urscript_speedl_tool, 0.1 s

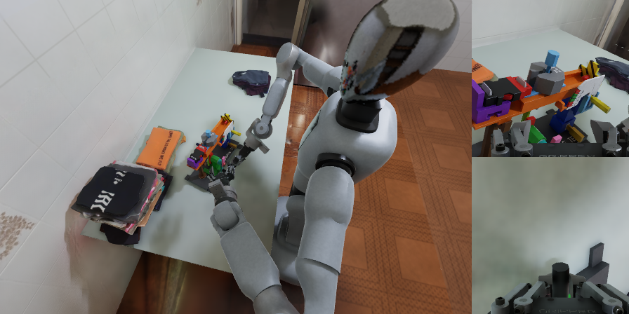R -41 1006 594, -60 67 -44, -34 -71 -62, 18. L -68 772 496, -15 38 91, 91 -30 28, 67. Camera 1041, 0 82 57, 100 0 0

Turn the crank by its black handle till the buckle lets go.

speedl(in_tool([0.004, 0.020, 0.014, 0.00, 0.00, 0.00]), a=5) # right
rq_move(255) # right
speedl(in_tool([0.000, 0.000, 0.000, 0.00, 0.00, 0.00]), a=5) # left
rq_move(86) # left
